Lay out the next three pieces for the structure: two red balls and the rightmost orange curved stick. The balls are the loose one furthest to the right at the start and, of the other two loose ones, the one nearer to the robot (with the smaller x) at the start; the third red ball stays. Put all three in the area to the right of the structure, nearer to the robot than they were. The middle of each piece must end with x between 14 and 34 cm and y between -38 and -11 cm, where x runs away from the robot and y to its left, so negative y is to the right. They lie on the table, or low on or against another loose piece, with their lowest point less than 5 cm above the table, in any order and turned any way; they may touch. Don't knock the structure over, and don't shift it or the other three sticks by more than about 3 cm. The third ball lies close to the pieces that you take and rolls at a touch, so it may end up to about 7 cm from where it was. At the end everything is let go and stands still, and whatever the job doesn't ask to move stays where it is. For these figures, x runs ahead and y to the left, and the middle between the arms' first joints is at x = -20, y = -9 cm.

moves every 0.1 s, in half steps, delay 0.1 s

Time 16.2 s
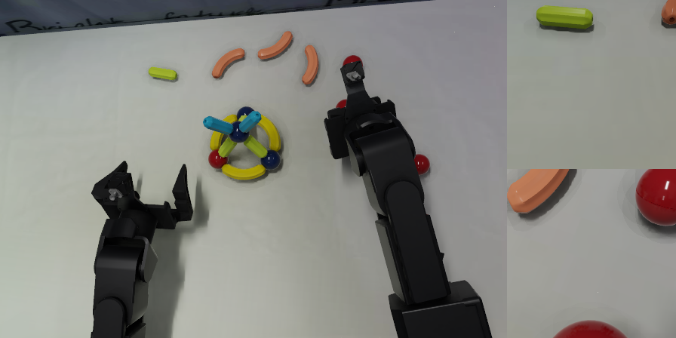C575 R516677312484574565597500524034e552659210 L436672292507538592600501492099e415668173

R536502456504510500490
R545502447503514499490
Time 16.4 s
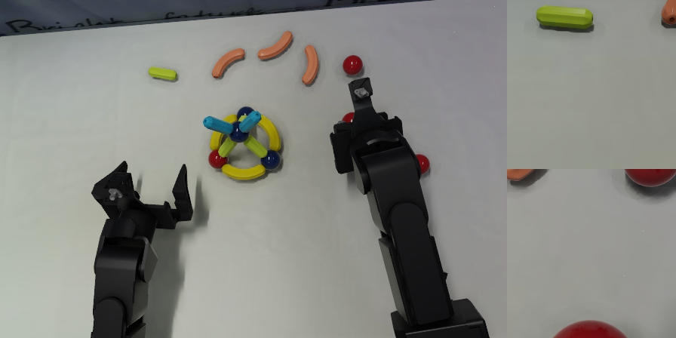C575 R518677308485573566598500522034e552662204 L436672292507538592600501492099e415668173

R549504440503514499490
R539510450501512498490
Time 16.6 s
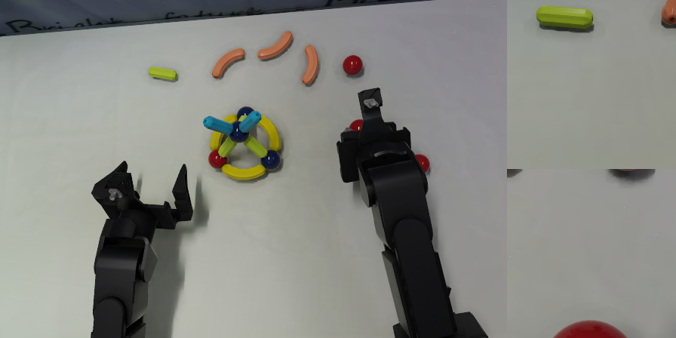C575 R521676303488572568599500517034e553664200 L436672292507538592600501492099e415668173

R529514470503508499490
R524518481
